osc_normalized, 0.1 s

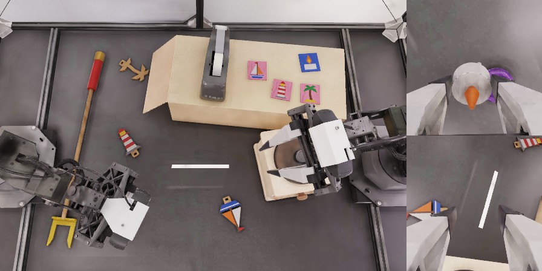R -29 -134 239, -12 78 -61, 95 28 16, 38. L -118 146 127, -13 -34 -93, -91 41 -2, 35. Camera -161 4 795, 30 -1 -95, 0 -100 1

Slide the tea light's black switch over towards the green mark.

[-0.008, -0.072, 0.008, -0.115, 0.041, -0.106, -0.26, -0.034, 0.068, -0.048, 0.149, -0.065, -0.021, 0.34]
